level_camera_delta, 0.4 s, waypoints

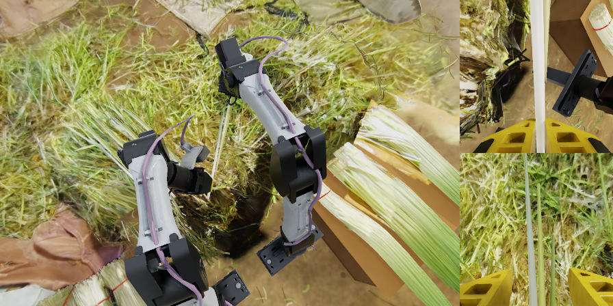R 15 656 478, -4 86 51, 97 15 -18, 42. L -60 654 147, 64 77 -4, 75 -64 -17, 6. Camera 998, 0 94 35, 100 0 0

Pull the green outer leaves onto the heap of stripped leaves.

R499510509505501501496 L500500500500500500496
